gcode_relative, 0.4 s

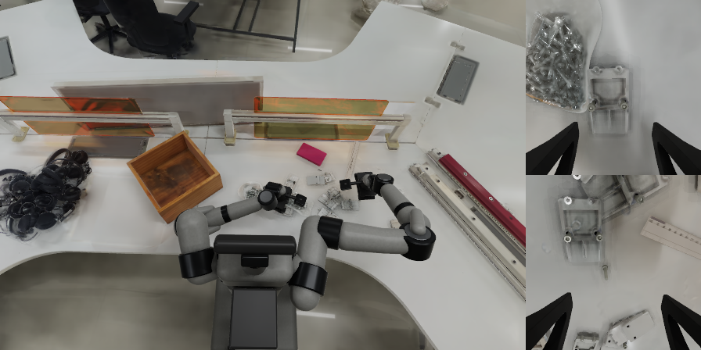R 387 -450 109, 14 -4 -99, 99 7 13, 72. L 320 -112 71, -8 -23 -97, -95 32 1, 60. Camera -163 -9 1229, 48 -1 -88, 2 -100 2

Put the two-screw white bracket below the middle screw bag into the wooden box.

T1 G91 G1 X27.5 Y-84.2 Z-12.9 A0.3 B-2.5 C-26.3 S65.9
T2 G91 G1 X-0.1 Y0.2 Z1.7 A0.3 B-0.3 C-0.5 S59.8
